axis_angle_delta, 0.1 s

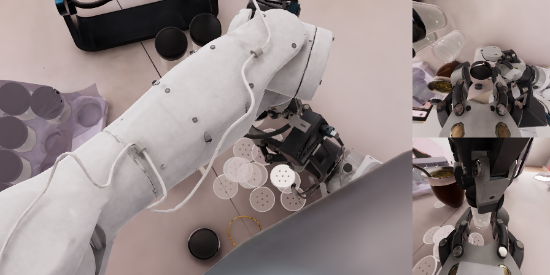R 327 -136 46, 91 41 -7, 41 -91 0, 42. L 324 -135 92, 0 1 -100, -71 -70 -1, 46. Camera 197 17 978, 13 -8 -99, -49 -87 0

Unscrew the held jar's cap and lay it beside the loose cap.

right position: 0.0 0.0 0.0; gripper: 2.6
left position: 0.1 0.0 0.3; rotation: -0.08 0.10 0.99 5.9; gripper: 3.0
